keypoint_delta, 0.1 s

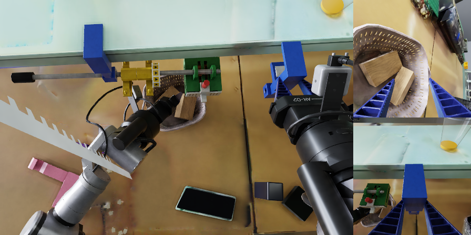R 222 486 195, -4 50 86, 100 0 4, 36. L -11 815 264, 43 58 69, 62 -75 24, 66. Camera 924, 0 97 24, 100 0 0

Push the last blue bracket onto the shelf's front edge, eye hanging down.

R500500500536500501464500498 L490486492491493508517495497
